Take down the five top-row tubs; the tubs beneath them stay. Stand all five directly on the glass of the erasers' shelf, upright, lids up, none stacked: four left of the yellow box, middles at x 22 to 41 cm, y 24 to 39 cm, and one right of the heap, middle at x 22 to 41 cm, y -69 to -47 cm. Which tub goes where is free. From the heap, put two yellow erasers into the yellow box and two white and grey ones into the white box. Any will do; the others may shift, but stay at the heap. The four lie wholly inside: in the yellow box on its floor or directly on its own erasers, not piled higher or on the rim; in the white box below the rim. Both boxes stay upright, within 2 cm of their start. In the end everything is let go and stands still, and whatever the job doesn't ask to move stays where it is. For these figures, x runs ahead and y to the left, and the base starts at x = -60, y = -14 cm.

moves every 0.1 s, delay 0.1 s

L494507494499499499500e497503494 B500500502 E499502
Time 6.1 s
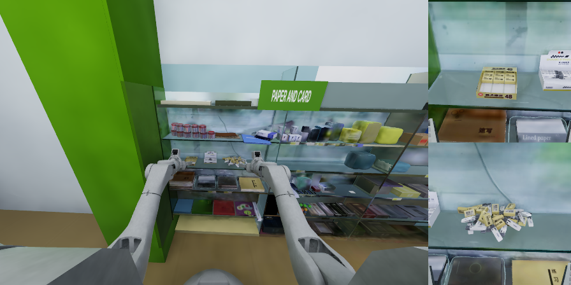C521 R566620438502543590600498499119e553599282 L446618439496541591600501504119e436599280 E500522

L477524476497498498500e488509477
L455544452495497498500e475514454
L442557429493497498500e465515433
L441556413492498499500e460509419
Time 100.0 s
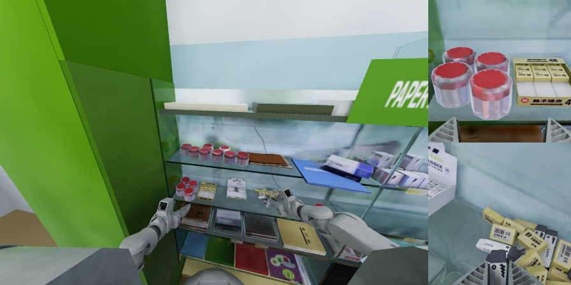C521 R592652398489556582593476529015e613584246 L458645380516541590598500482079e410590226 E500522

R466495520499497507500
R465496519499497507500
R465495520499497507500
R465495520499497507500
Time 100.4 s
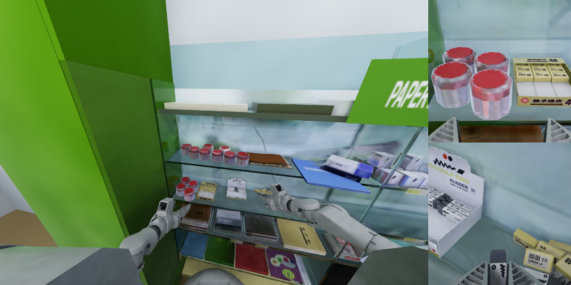C521 R579652404480557580593485533015e609587254 L458645380516541590598500482079e410590226 E500522

R465495520498496507500
R465495519498496506500
R465494520498497506500
R464495519498497507500
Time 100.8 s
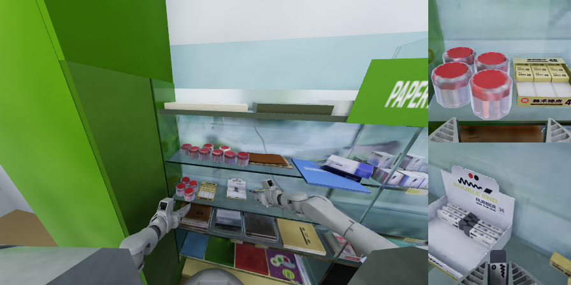C521 R566652410472557577592494538015e604590263 L458645380516541590598500482079e410590226 E500522

R464495519498496507500
R464495519498496506500
R464494520497497506500
R464494520497497506500
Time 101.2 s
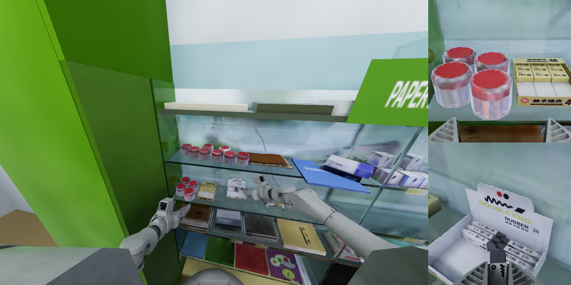C521 R552652417463558573590505542015e597591274 L458645380516541590598500482079e410590226 E500522

R464495519497496506500
R465496518497496506500
R478495513498498503500
R485504509498499500500
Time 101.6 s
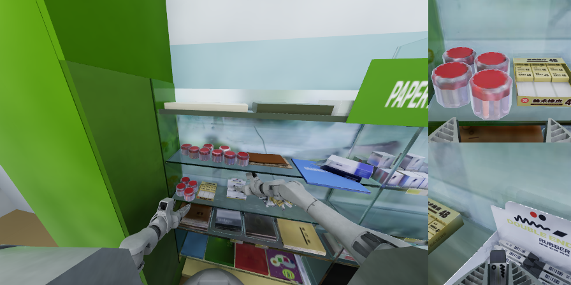C521 R540651423456558568588513545015e590591283 L458645380516541590598500482079e410590226 E500522

R488514506496499499500
R491513506497499499500
R495509506498499499500
R497510503498499498500
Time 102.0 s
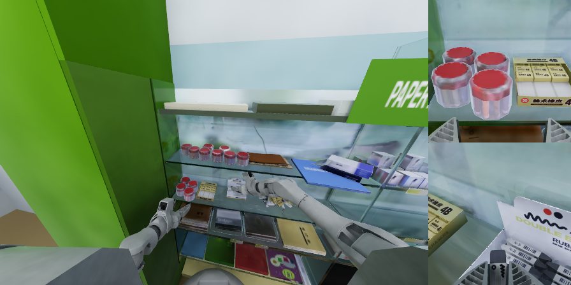C521 R538656424456562565588515545015e587590287 L458645380516541590598500482079e410590226 E500522

R498509503
R498508502499499498500
R497506502
R497502502
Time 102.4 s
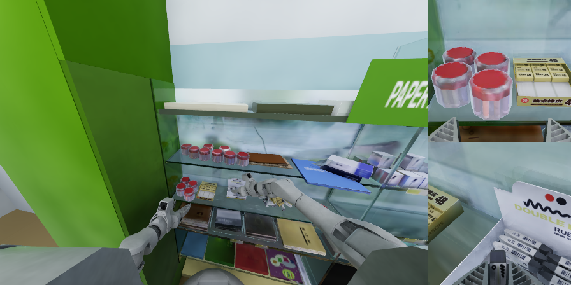C521 R537660424457564564588514545015e585590289 L458645380516541590598500482079e410590226 E500522

R498503501
R498504502
R498505502
R498504502
